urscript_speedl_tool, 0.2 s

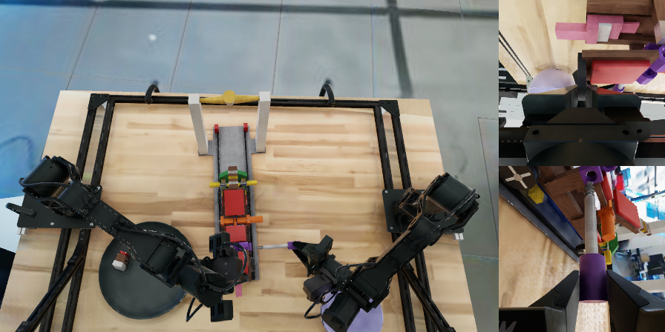R 141 943 190, -75 27 60, -3 -93 38, 19. L 0 896 109, 71 70 1, -7 5 100, 8. Camera 1037, 2 92 40, 100 -2 0

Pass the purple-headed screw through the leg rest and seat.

speedl(in_tool([0.000, 0.000, 0.000, 0.00, 0.00, 0.00]), a=5) # right
rq_move(255) # right
speedl(in_tool([0.000, 0.002, 0.001, 0.00, 0.00, 0.00]), a=5) # left
rq_move(255) # left
